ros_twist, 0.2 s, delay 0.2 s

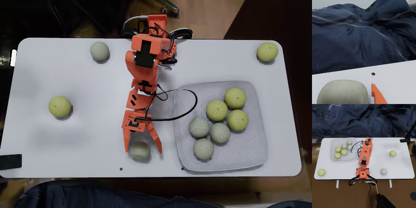R 265 -60 42, 95 -23 -20, -24 -97 0, 70. Camera 269 -19 531, -23 3 -97, 2 100 2

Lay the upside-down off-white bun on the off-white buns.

twist: {linear: {x: -0.013, y: -0.011, z: 0.026}, angular: {x: 0.26, y: 0.93, z: -0.02}}
gripper: {position: 0.071}
